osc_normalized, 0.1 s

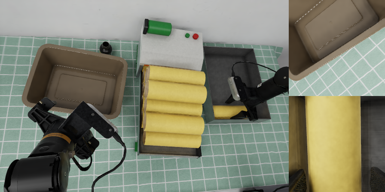R 327 -260 53, -16 29 -94, 98 -3 -17, 64. L 266 289 234, 53 -1 -85, -61 -70 -37, 100. Camera 156 206 733, 31 -19 -93, -7 -98 17

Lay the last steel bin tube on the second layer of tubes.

[0.003, 0.005, -0.022, 0.000, 0.014, 0.000, -0.27, 0.000, 0.000, 0.000, 0.000, 0.000, 0.000, -1.00]
